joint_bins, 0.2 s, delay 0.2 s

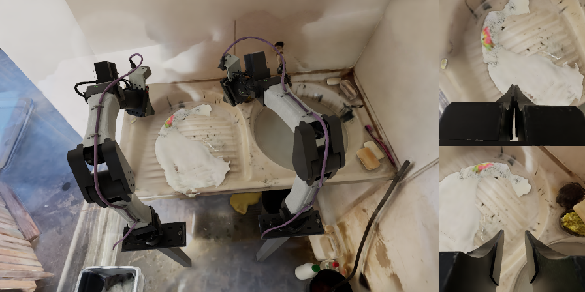R joints 14 97 78 -21 -25 -19, 432 -58 188, 57 57 -59, 71 -71 0, 31. L joints 10 94 82 -46 33 25, 389 216 189, 53 -46 -71, -48 -86 20, 0. Camera -184 13 894, 50 -3 -86, -8 -100 -2

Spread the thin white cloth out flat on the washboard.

128 128 128 128 128 128 90 120 131 110 152 121 126 0
